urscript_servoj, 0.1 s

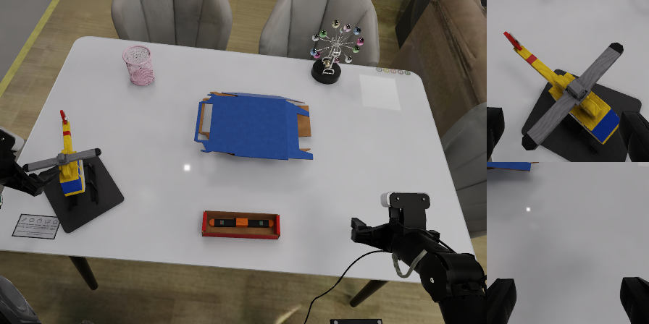R joints 0 53 -43 2 42 1, 248 -278 196, 62 3 -78, 5 -100 0, 74. L joints 44 93 -71 -44 63 90, 337 441 200, 67 -20 -72, -45 -88 -17, 85. Camera 6 47 814, 51 -6 -86, 3 -100 9
servoj([0.0004, 0.9179, -0.7499, 0.0319, 0.7289, 0.0249]) # right
rq_move(44) # right
servoj([0.7706, 1.6261, -1.2357, -0.7676, 1.0942, 1.5762]) # left
rq_move(13) # left

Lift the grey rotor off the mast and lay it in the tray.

rq_move(43) # right
servoj([0.6821, 1.7339, -1.3243, -0.7691, 1.1181, 1.5035]) # left
rq_move(12) # left
